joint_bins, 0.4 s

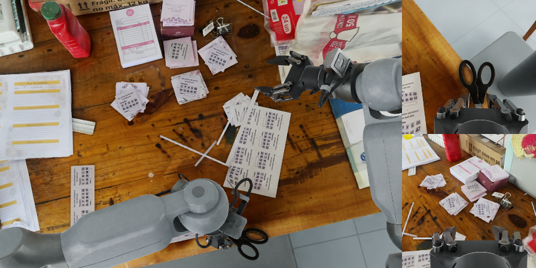R joints 126 -64 -143 98 -21 -38 -77, 522 -200 119, 43 56 -71, 79 -61 0, 69. L joints 18 -65 58 -108 21 40 69, 194 -65 13, -21 -26 -94, -78 62 0, 33. Camera 168 20 1200, 23 -5 -97, -21 -98 0

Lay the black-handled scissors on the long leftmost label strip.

128 128 128 128 128 128 128 195 126 130 128 125 127 126 131 0
